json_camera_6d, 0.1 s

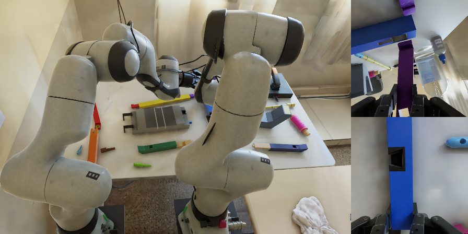R 202 53 1198, -7 67 74, 98 -10 19, 31. L 166 -169 1249, 87 6 48, -17 -89 43, 26. Camera 922, 7 -67 -74
{"right": {"position": [0.202, 0.053, 1.198], "rotation": [-0.203, -0.738, 0.644, 0.976, -0.104, 0.190], "gripper": 0.031}, "left": {"position": [0.166, -0.169, 1.249], "rotation": [-0.454, 0.457, 0.765, -0.175, -0.887, 0.427], "gripper": 0.026}}

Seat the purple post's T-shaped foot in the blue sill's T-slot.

{"right": {"position": [0.202, 0.053, 1.198], "rotation": [-0.203, -0.738, 0.643, 0.976, -0.104, 0.189], "gripper": 0.000}, "left": {"position": [0.166, -0.167, 1.246], "rotation": [-0.458, 0.458, 0.762, -0.170, -0.886, 0.430], "gripper": 0.000}}
